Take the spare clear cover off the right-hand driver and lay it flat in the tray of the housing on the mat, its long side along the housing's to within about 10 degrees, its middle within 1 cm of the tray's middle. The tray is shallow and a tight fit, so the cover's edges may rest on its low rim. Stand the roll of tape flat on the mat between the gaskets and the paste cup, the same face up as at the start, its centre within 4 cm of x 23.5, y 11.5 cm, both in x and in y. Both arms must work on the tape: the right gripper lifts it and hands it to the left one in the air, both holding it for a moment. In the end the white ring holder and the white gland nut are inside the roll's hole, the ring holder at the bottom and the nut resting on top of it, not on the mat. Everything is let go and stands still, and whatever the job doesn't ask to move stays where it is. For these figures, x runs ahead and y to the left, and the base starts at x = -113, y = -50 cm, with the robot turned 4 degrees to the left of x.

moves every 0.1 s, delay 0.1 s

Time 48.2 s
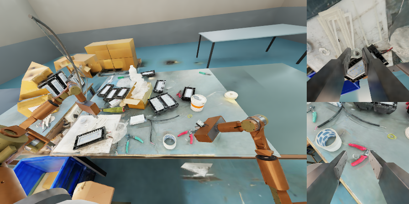C541 R543645342457577547574500567034e603642249 L369644381501600501593499463016e323598315 E519543

R447499506 L435509505499493500490e481493474
R449501506 L437512503499496500490e485495477
R450503506 L441513502
R464513504 L460520503
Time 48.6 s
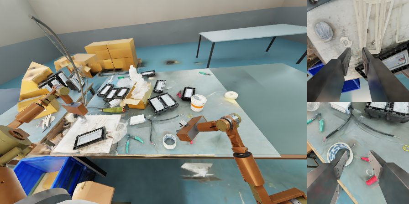C541 R521646345457577547574500567034e590641252 L342649383501600501595499469016e317596306 E519543

R478522502 L477525505
R490524501 L491525505
R497523500e509504494 L500523505
R499513499e509502498 L501513502
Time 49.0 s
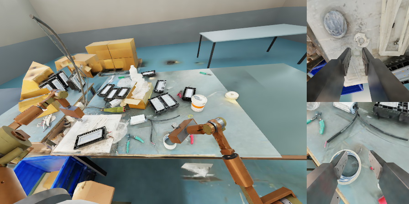C541 R515655346457577548574499568034e586641251 L335659386500600501595500470016e316596304 E519543

R501503500 L501503500
hold
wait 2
L502510505
L504521510
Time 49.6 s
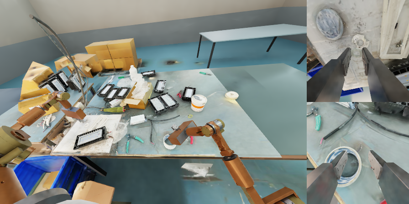C541 R515656346457577547574499568034e588642251 L336661386500600501595500470016e318599304 E519543

L504521508
L503517506
L502513503
L501510501
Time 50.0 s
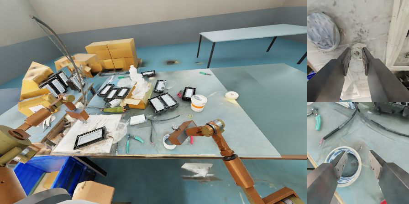C541 R516656346458577547574499568034e588642251 L337669389500600501595500470016e320601306 E519543

L501506500
L501502500
L500500501500501500514
L500500500500501500510
